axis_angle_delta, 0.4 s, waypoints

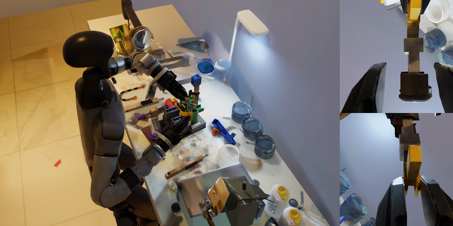R 249 -118 200, 86 41 31, -2 -57 82, 13. L 259 -60 244, 52 -73 -45, 4 55 -84, 39. Camera -43 -771 1028, 22 63 -75, 94 -33 0

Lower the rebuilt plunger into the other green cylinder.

right position: 0.0 -0.2 0.1; rotation: -0.03 -0.39 -0.92 0.9; gripper: 0.0
left position: 1.4 -2.5 -1.9; rotation: -0.72 0.69 0.04 1.0; gripper: 3.9
